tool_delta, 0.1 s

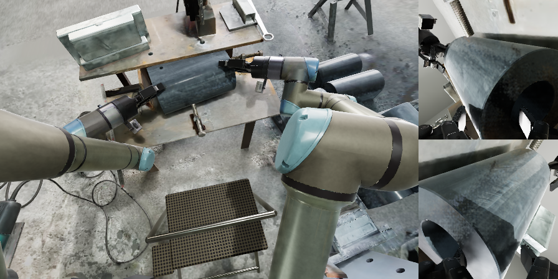R 21 596 611, -93 19 32, -34 -77 -54, 70. L -219 599 507, 65 25 72, -56 79 23, 70. Camera 730, -5 89 45, 100 5 0

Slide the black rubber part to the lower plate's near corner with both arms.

R504495501500500501501 L503500503500500500501
